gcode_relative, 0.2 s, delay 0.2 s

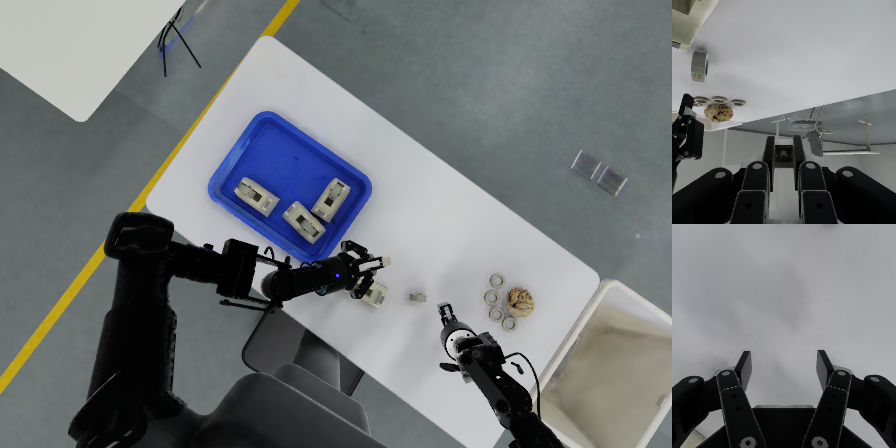R 285 -215 54, 12 -5 -99, -60 -80 -3, 62. L 309 33 148, 58 -58 -57, 71 71 -1, 17. Camera 306 148 1003, 3 2 -100, 56 -83 0

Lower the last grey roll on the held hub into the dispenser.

T1 G91 G1 X2.3 Y15.0 Z9.9 A2.7 B2.6 C-4.8 S61.7
T2 G91 G1 X0.0 Y0.0 Z0.0 A0.0 B0.0 C0.0 S11.2
